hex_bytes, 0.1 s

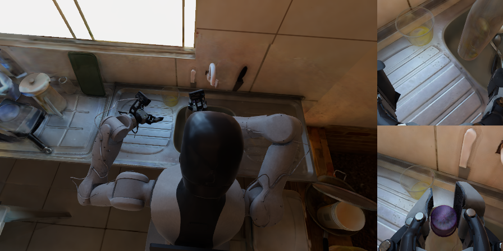R 41 890 639, -33 18 93, 94 0 34, 27. L -159 908 565, 59 46 67, 74 2 -67, 120. Camera 1106, 2 88 47, 100 -2 0

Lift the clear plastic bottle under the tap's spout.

7F97FA809800800800FFF800800800800800800000
